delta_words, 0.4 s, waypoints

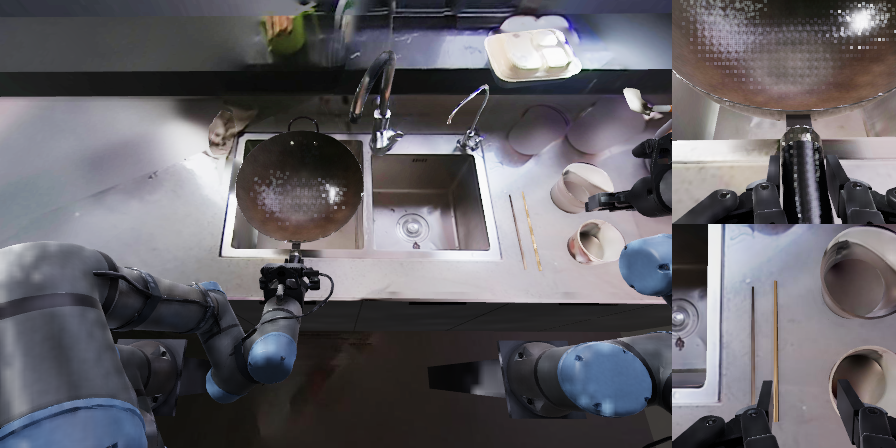R 554 662 328, 0 95 31, 100 0 -1, 44. L -111 819 251, 1 66 76, 100 0 -1, 33. Camera 1085, -1 92 40, 100 1 0

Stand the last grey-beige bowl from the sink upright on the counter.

R right 0 tipaway 0 open 1 L left 3 down 15 near 2 tipaway 0 close 32
